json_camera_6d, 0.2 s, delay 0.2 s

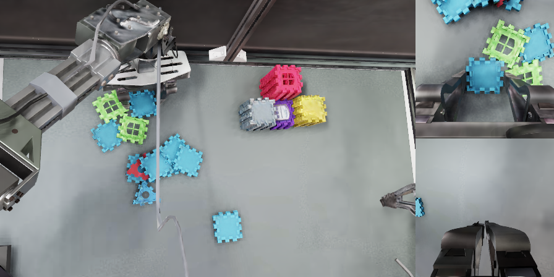R 317 110 676, -60 8 80, 80 4 60, 0. L -121 -76 710, -21 41 89, -93 20 -31, 49. Camera 713, 20 -17 -96
{"right": {"position": [0.317, 0.110, 0.676], "rotation": [-0.017, -0.996, 0.089, 0.799, 0.040, 0.600], "gripper": 0.000}, "left": {"position": [-0.121, -0.076, 0.710], "rotation": [0.306, 0.888, -0.343, -0.929, 0.199, -0.313], "gripper": 0.049}}

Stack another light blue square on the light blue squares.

{"right": {"position": [0.317, 0.110, 0.676], "rotation": [-0.017, -0.996, 0.089, 0.799, 0.040, 0.600], "gripper": 0.000}, "left": {"position": [-0.101, -0.066, 0.675], "rotation": [0.288, 0.894, -0.343, -0.934, 0.184, -0.305], "gripper": 0.042}}
